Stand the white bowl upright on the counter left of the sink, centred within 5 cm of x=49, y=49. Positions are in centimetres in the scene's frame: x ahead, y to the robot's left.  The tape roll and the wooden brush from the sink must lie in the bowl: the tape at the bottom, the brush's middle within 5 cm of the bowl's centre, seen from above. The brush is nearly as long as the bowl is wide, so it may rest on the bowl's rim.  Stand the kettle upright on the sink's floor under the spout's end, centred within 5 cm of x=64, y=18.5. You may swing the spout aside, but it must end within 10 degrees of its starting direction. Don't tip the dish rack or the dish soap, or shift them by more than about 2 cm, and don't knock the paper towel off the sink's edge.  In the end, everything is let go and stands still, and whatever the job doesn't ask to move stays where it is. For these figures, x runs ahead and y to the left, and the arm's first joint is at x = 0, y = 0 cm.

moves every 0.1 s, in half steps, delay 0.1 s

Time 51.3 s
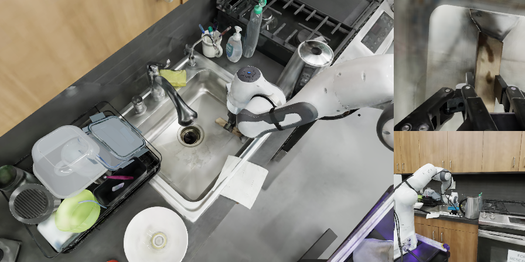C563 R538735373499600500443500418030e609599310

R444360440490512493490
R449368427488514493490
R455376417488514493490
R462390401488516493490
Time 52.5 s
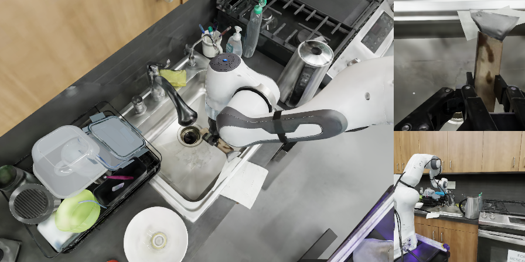C563 R519695336505599489430495429030e609577288

R478472434494510498490
R476470432494510498490
R474470430494510496490
R469468422492510495490
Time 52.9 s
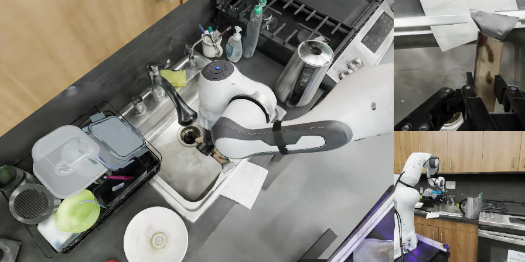C563 R515691326505599487427495431030e608575284

R474474436494508496490
R470472434494508496490
R466470432494510496490
R459468423492512495490
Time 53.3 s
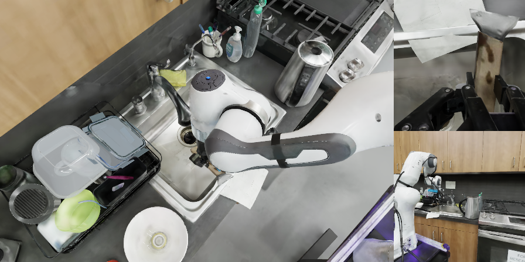C563 R511688315507599485425495434030e607574280

R464472440494510498490
R460470439492510497490
R458468437492510495490
R450466429492510495490
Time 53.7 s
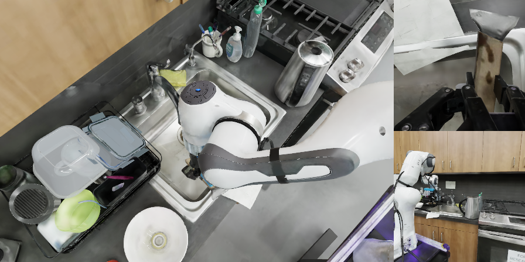C563 R507685305508598483423495437030e606573277

R458470443492508495490
R454472439492508495490
R452472437492510495490
R444472428490512495490
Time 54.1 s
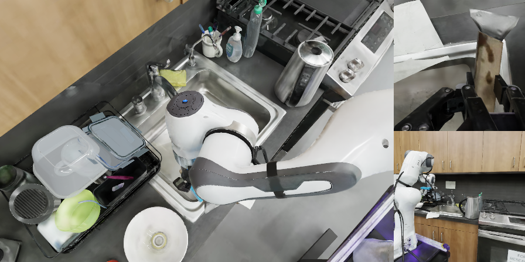C563 R502681295509598482421496439030e604573275

R452478441490510495490
R448480439490510495490
R444482436490510495490
R437480426488512495490
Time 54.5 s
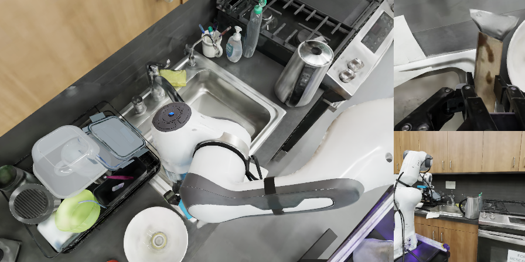C563 R498678285510598481418497442030e602574273

R446486442490508495490
R444490440488510495490
R442496436488510493490
R440498436488512493490
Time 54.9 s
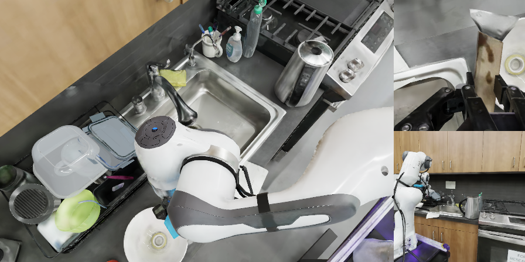C563 R493676276511597479417497445030e599575272

R434512430487512491490
R431522425487514491490
R440524442486512493490
R443540452487512491490
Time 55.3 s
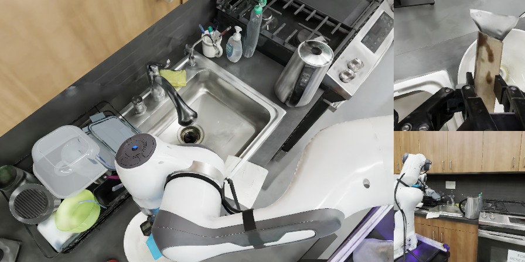C563 R486677264512596475414498449030e593580271

R444550460487512491490
R454542473488510493490
R455548479490510493490
R459546485490510493490
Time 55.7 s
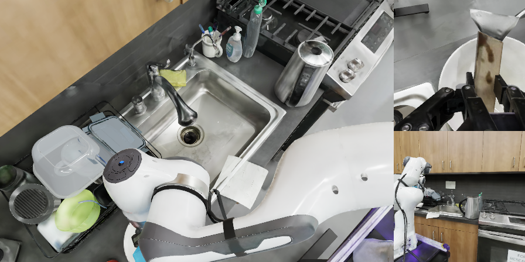C563 R482684259514595472412499452030e588585272

R463540490492508495490
R464540492492508495490
R466536494494506496490
R468534496494506498490
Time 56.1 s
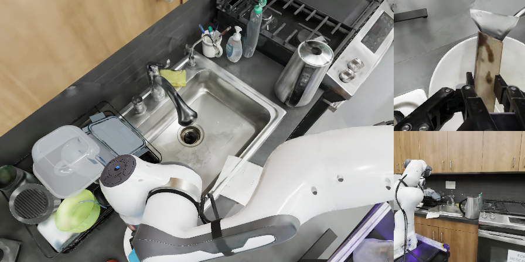C563 R480689257516594470411500454030e584589273

R470528496494506498490
R472526498496506498490
R472524500496506500490
R474526500496506500490
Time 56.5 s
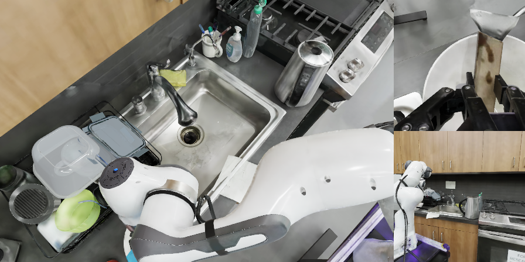C563 R479692257517593469411501455030e583591273

R474522500
R474522500
R474520500
R474516500
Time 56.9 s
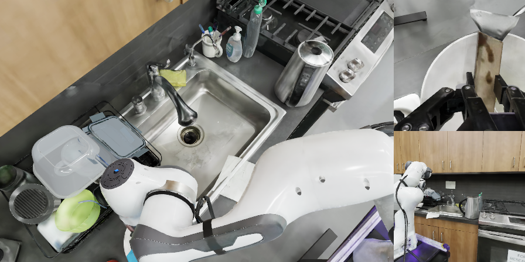C563 R479694257517593468410501455030e582592273

R474514500
R474512500
R474510502
R476508500498504500522
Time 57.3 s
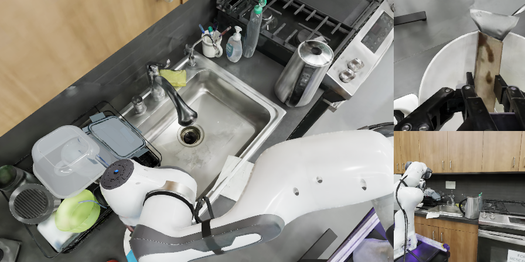C563 R479695257517593468410501456030e581593273

R482506501498502500522
R490502499498500500522
R498498500498500500515
R504496500500500498507
